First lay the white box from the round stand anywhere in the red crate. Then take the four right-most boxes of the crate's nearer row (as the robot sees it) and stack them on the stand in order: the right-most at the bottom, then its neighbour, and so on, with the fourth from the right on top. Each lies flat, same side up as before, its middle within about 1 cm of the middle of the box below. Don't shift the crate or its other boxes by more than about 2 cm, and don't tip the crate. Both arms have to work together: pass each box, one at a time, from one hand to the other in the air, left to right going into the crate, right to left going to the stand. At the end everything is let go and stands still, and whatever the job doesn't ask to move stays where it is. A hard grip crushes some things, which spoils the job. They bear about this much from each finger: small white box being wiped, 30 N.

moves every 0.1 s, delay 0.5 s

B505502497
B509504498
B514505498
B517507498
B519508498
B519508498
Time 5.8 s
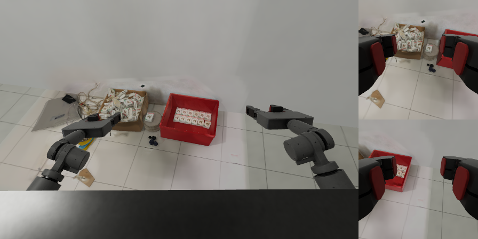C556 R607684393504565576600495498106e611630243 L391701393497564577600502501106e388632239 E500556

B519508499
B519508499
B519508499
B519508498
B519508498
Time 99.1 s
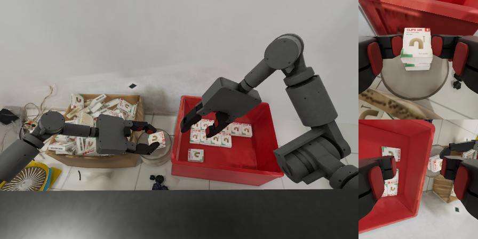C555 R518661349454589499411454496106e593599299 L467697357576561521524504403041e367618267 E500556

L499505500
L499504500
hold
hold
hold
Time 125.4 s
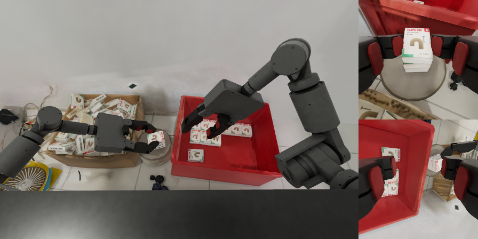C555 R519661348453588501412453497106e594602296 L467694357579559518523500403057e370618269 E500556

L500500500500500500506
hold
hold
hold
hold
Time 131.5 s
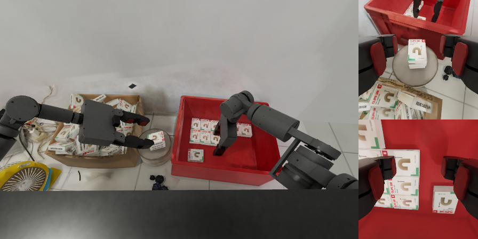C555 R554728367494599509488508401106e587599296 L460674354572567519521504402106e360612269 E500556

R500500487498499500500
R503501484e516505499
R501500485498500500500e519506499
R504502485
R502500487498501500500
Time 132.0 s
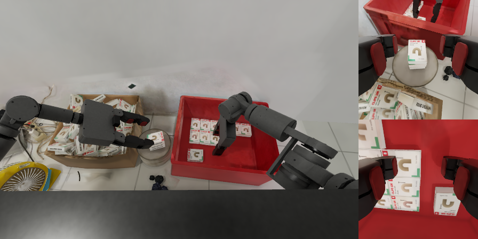C555 R553730368495599510488509401106e585599296 L460674354572567519521504402106e360612269 E500556

R501500485
R500500485498500500500
R501501485
R500500490
R501501490498501500500
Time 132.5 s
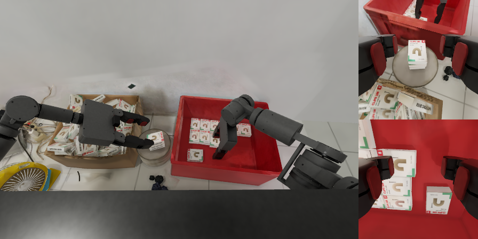C555 R552729361494600507489506401106e592602294 L460674354572567519521504402106e360612269 E500556

R500500489
R499500489
R501500490499500500500
R501500491e506500501
R500500492498500500500
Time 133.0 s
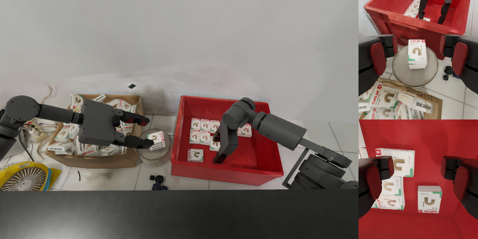C555 R552729355494600505490504401106e596605292 L460674354572567519521504402106e360612269 E500556

R501501493
R500500495
R500501496
R501501498
R501494499
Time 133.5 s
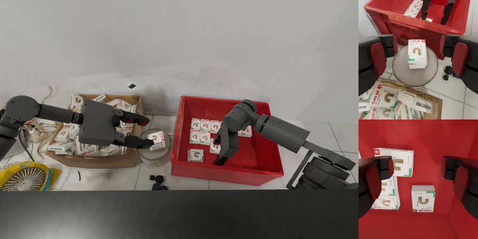C555 R552729350493600503489502401106e599606291 L460674354572567519521504402106e360612269 E500556

R500488499
R501487499
R500490500
R501496500
hold
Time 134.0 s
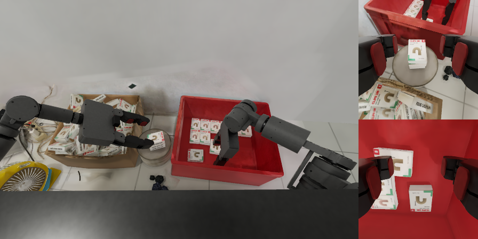C555 R552728349493600502490501401106e599606291 L460674354572567519521504402106e360612269 E500556

hold
hold
hold
R500500505e499499502
R501501517501501501500e494494505
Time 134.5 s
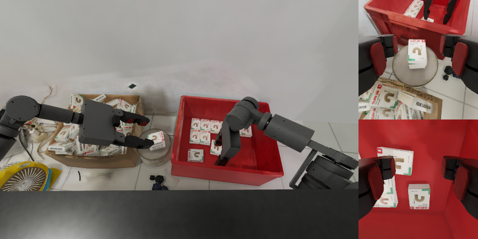C555 R553725348494600501489501401106e601606292 L460674354572567519521504402106e360612269 E500556

R501500530502501502500e491491509
R501499536503500503500e488488511
R502498534504500502500e489489509
R502499522e493492506
R500499509e496496503
R499499502
hold
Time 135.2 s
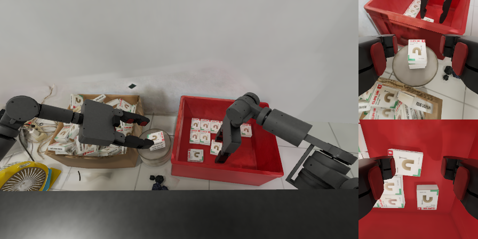C555 R554725356493600503488502401106e598603294 L460674354572567519521504402106e360612269 E500556

hold
hold
R500504499499506501500
R499507498498512501500
R500511499499508501500
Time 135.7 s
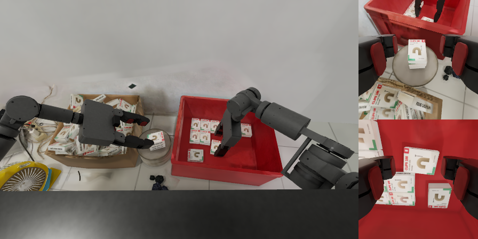C555 R555724363491599506488504401106e595600297 L460674354572567519521504402106e360612269 E500556

R499513500
R500509500
R499508499
R499509500
R499510500
R499505500
hold
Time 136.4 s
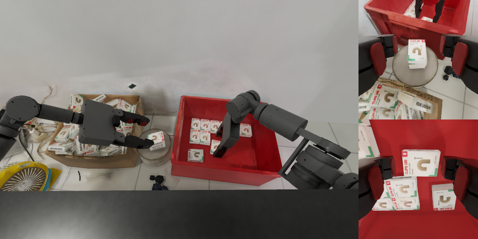C555 R555728363491599505478503403106e593600296 L460674354572567519521504402106e360612269 E500556

R500500500500500500460
R500501500500500500460
R500501500500500500460
R501500500500500499460
R500500500500500500460
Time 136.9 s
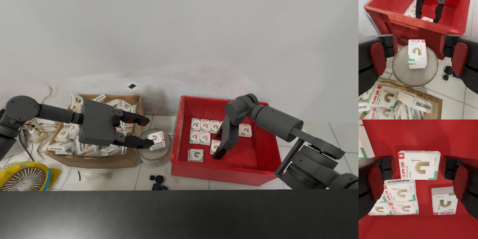C555 R555732363490599505477503403106e590600296 L460674354572567519521504402106e360612269 E500556

R499500500500500500460
R500500500500500500460
R501494500
R500488500
R501486500
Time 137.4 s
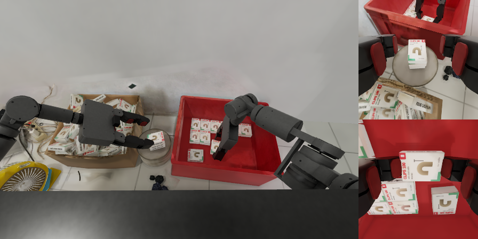C555 R554732363490599505478503403061e590600296 L460674354572567519521504402106e360612269 E500556

R501486500
R501486500
R501487500
R501493500e507496504
Re504496503
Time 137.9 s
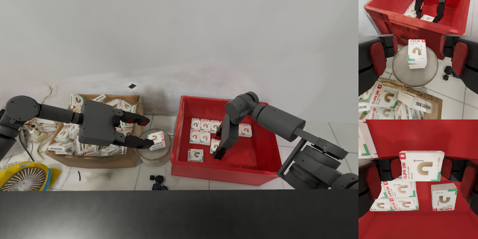C555 R554729363490599505478503403061e592600296 L460674354572567519521504402106e360612269 E500556

hold
hold
hold
R497499499500501500490e498500500
R491496497499503501490e497501500
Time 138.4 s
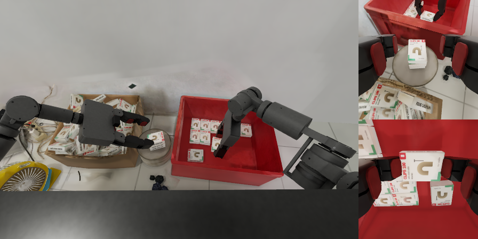C555 R555723363491599505478503403061e597600297 L460674354572567519521504402106e360612269 E500556

R484492495498506502490e496501499
R476487491498508503490e496502498
R470482490498510504490e496504497
R466478490497512505490e494504497
R464474489496515505490e491504497
R463470489496517506490e491505496
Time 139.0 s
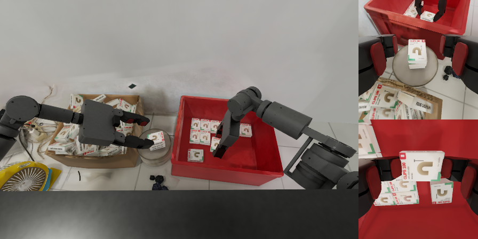C555 R552722362489599505474502403061e596600297 L460674354572567519521504402106e360612269 E500556

R464467489496518506490e492506495
R467464490496520506490e491506495
R470462492495521506490e489506494
R475463492495523506490e488505494
R479463493495523506490e489506493
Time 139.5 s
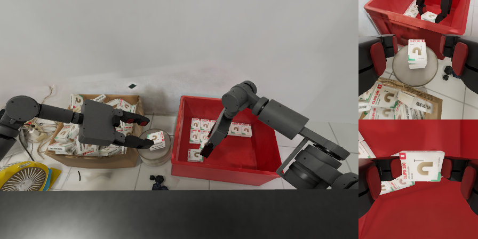C555 R535711357482598503453494412061e592601296 L460674354572567519521504402106e360612269 E500556

R483465494494524506490e489505494
R488467496493524506490e489504494
R491470496493523506490e489504494
R495473496494521505490e490504494
R498477496494519505490e491504494
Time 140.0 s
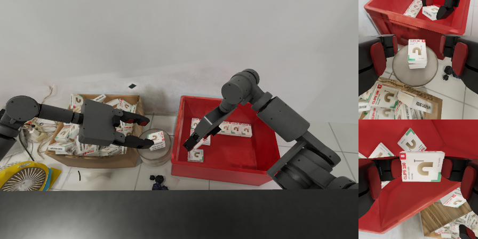C555 R520692352472596504425480437061e587603293 L460674354572567519521504402106e360612269 E500556

R500482496494517504490e492503495
R500486497495514503490e494502496
R500490498496510503490e495502497
R501495498498506502490e497501498
R500498499e499501499
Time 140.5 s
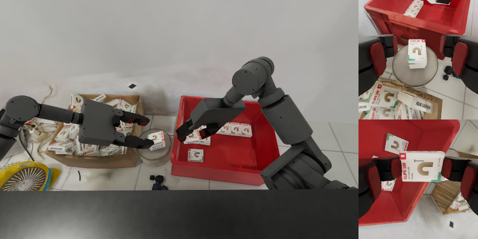C555 R514676350464593506409466475061e582605290 L460674354572567519521504402106e360612269 E500556

hold
hold
hold
hold
L508501499499501500500e505501504
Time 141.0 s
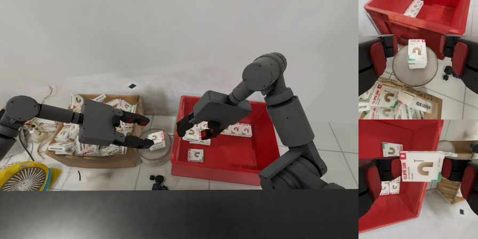C555 R514670349460592508408461495061e580606288 L460674354572567519521504402106e360613269 E500556

L530502496495502500500e519502518
L557501492492505501500e537500535
L577497488491508504500e554493550
L585491485493510509500e567481557
L580485486497511514500e574468557
L565480492502510518500e574458550
L547478501507507519500e567454538
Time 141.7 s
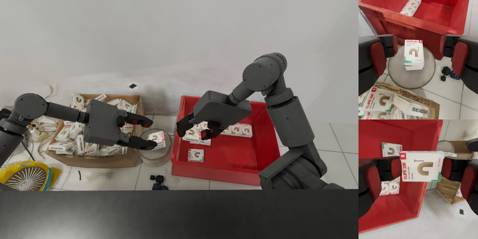C555 R514670349460591508408461496061e580606288 L467676353571569513519499402106e367612275 E500556

L531479507509505516500e553459525
L517485507507503510500e532473513
L505493504503501504500e512489505
L500498501
hold
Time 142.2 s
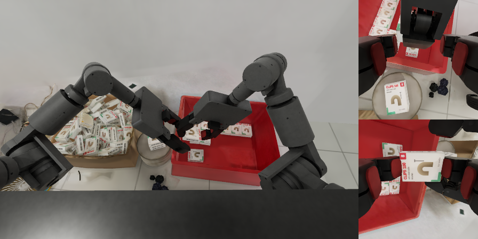C555 R514670349460591508408461496061e580606288 L506670346555583498504495400106e398600300 E500556

hold
hold
hold
L500500500500500500460
L500500500500500500460
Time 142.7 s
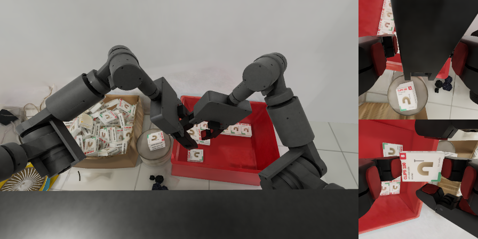C555 R514670349460591508408461496061e580606288 L512665348544590502500503400106e412589306 E500556

L500501500500500500460
L501500500500500500460
L500500500500499500460
L500501500500499500468
L500500500500500500468
L500500500500500500468
hold
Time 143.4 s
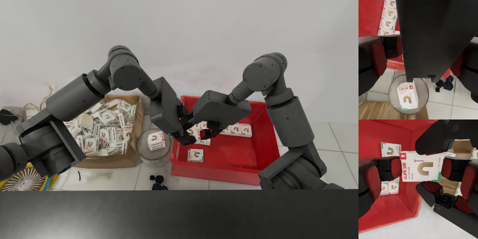C555 R513669349459591508409460495061e579606288 L511665349544590503501503400048e412589306 E500556

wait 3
R500500500500500500540
R498499500500500500540
R497499500500500500540
R496499500500500500514e514497508
R497499499500500500529e519496510
R498499499500500500505
R500493499
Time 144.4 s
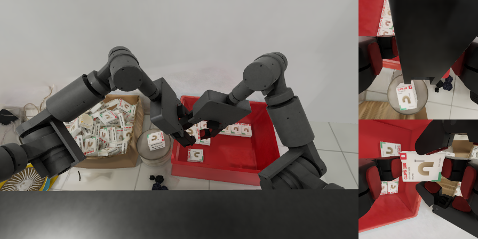C555 R513669349459591508409460495079e580606289 L511666348544590503501503400042e411590306 E500556

R503488499e513493510
R504486499e517491512
R506487499
R505487499
R505487499
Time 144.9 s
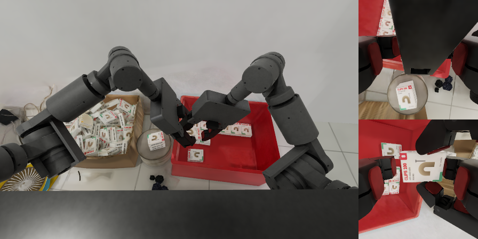C555 R513669349461592508408461496106e584605291 L511665348544590503501503400041e411590306 E500556

R505486499e513490511
R503489499e515490511
R502495500
hold
hold
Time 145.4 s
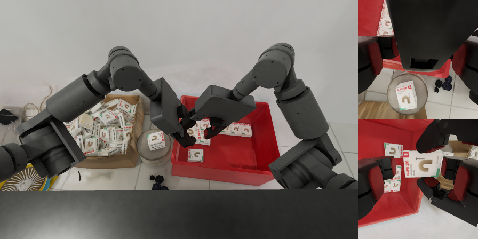C555 R516663348461592508408461496106e589602295 L511665348544590503501503400040e411590306 E500556

R498499499
hold
hold
hold
L498502500499500498490e494505498
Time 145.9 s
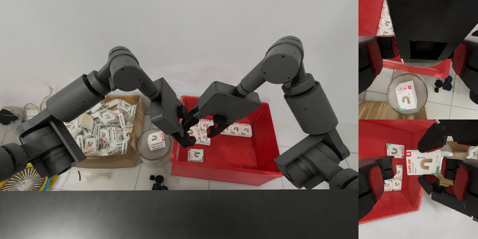C555 R518660348461592508408461497106e593600297 L511665348544590503501503400040e410591305 E500556

L493508499496498493490e479517493
L482515501495496487490e459532483
L466518505496493483490e442542471
L450518512498491483490e432542460
L436515517502489485490e430534452
L427510519506489489490e432525447
L427505515507491493490e442514451
L440501511507493496490e455505460
L463499506505496499490e473501475
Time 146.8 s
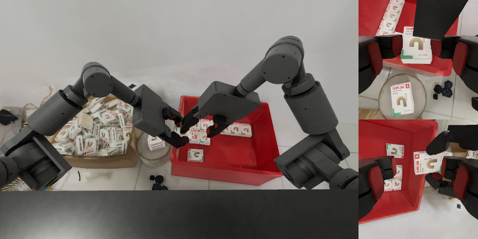C555 R518659348461592508408461496106e593600297 L501671350561580502508497400039e393602297 E500556

L485500501e490500490
L497500500
hold
hold
hold
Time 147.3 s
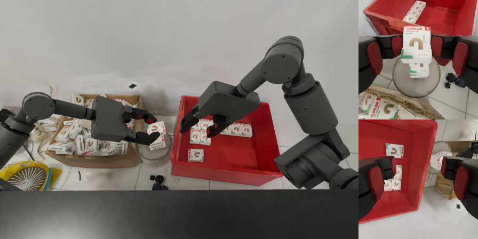C555 R518659348461592508408461496106e593600297 L468674358570569520524505403039e364612275 E500556

L502510499e502504497
L503530497499500498490e506509492
L503535496498499498490e507509492
L501519497e504505496
L500504499
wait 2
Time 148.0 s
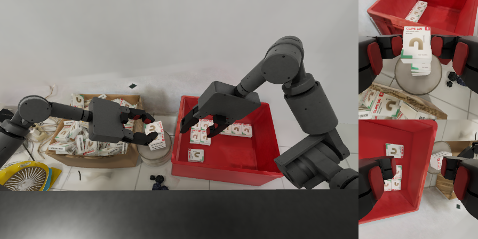C555 R518659348461592508408461496106e593600297 L467676358571567521524506403039e363613272 E500556

hold
hold
L500502500
L500504500
L500505500
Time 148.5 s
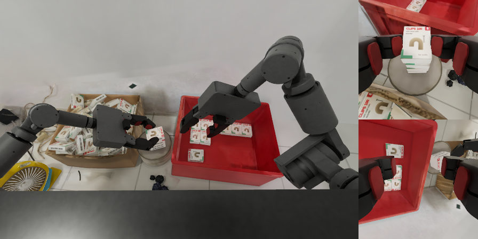C555 R518659348461592508408461496106e593600297 L467684357571568520525504403038e364615270 E500556

L500505499
L500504499
L500504500
L500504500
L500504499
L500504499
L500504500
L500503500
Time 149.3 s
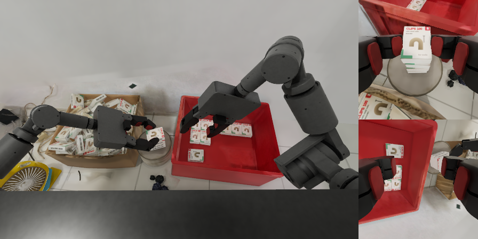C555 R518659348461592508408461496106e593600297 L467685357571567521524504403038e365615269 E500556

hold
hold
hold
hold
L500500500500500499540
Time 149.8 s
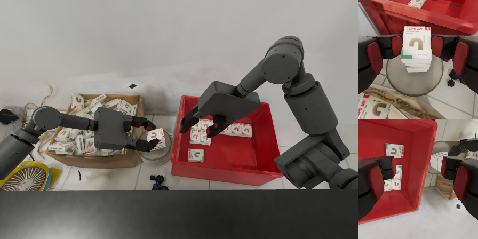C555 R518659348461592508408461496106e593600297 L467687357571567521524504403038e365616269 E500556

L500500500500500499540
L501500500500500500540
L500500500500500500534
L500500500500500500540
L500500500500500500514
hold
L500500500500500500506
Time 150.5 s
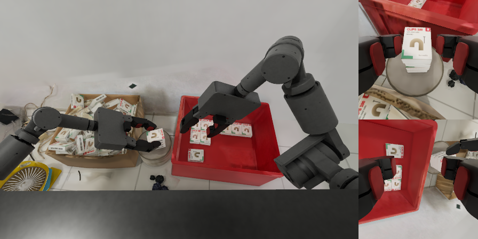C555 R518659348461592508408461496106e593600297 L467687357571567521525504403072e365616269 E500556

hold
hold
hold
hold
hold
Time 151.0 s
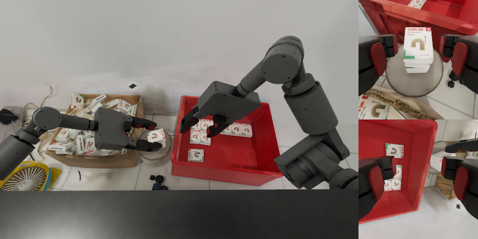C555 R518659348461592508408461496106e593600297 L468687357572567521525504403106e365616269 E500556

hold
hold
L498488500e496497502
L492463500e487490504
L487446497e480485505
L488455496e483487504
L494481497e492494502
L499497499
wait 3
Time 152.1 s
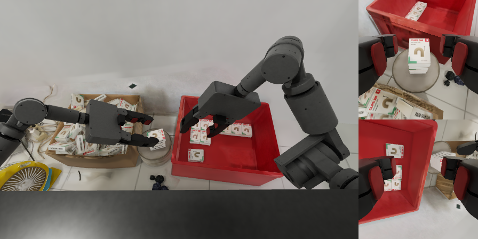C555 R518659348461592508408461496106e593600297 L464672357572566521525504403106e360612270 E500556

hold
hold
hold
hold
hold
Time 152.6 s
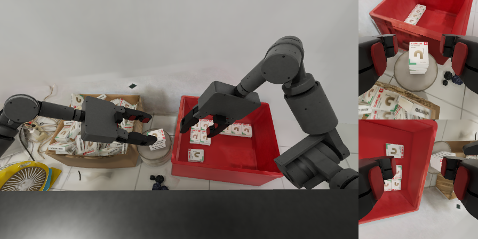C555 R518659348461592508408461496106e593600297 L464669356572566521525504403106e359611270 E500556

hold
hold
hold
hold
hold
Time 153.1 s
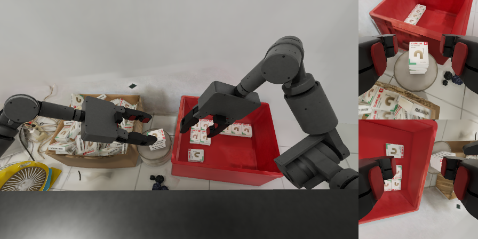C555 R518659348461592508408461496106e593600297 L464669356572566521525504403106e359611270 E500556

done
